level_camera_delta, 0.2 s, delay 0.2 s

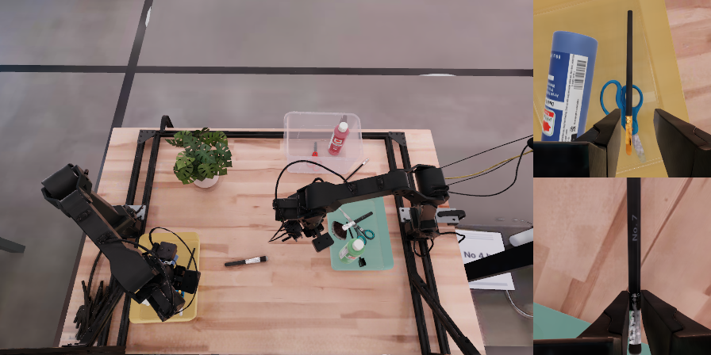R 127 964 288, 0 100 0, -46 0 89, 7. L -253 916 139, 9 98 17, 97 -5 -22, 22. Camera 1035, 0 90 43, 100 0 0

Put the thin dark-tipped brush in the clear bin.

R514429579500576502493 L500500500500500500501
